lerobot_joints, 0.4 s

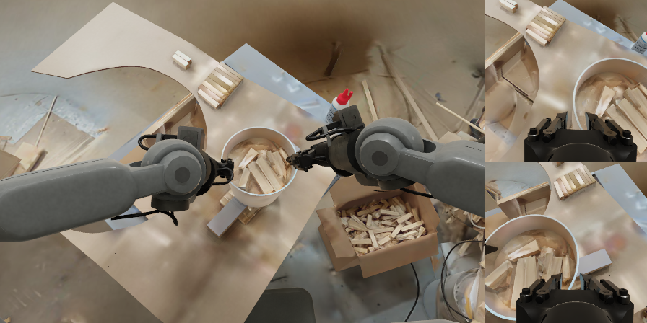R joints 79 38 -110 119 146 -32 27, 482 -119 234, 41 33 -85, 41 -90 -15, 30. L joints 116 51 -89 -119 -160 16 -51, 473 46 239, 48 -23 -85, -22 -97 13, 30. Camera 116 24 961, 45 -3 -89, -6 -100 0
{"right_j1.pos": 79.1, "right_j2.pos": 38.1, "right_j3.pos": -110.1, "right_j4.pos": 119.0, "right_j5.pos": 146.0, "right_j6.pos": -32.1, "right_j7.pos": 27.2, "right_grip.pos": 33, "left_j1.pos": 116.0, "left_j2.pos": 51.3, "left_j3.pos": -89.0, "left_j4.pos": -118.6, "left_j5.pos": -160.2, "left_j6.pos": 15.8, "left_j7.pos": -51.2, "left_grip.pos": 34}

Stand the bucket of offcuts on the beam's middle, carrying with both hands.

{"right_j1.pos": 87.9, "right_j2.pos": 34.6, "right_j3.pos": -111.4, "right_j4.pos": 118.4, "right_j5.pos": 147.5, "right_j6.pos": -37.5, "right_j7.pos": 26.3, "right_grip.pos": 52, "left_j1.pos": 110.7, "left_j2.pos": 46.0, "left_j3.pos": -92.3, "left_j4.pos": -120.2, "left_j5.pos": -162.6, "left_j6.pos": 20.6, "left_j7.pos": -54.1, "left_grip.pos": 52}
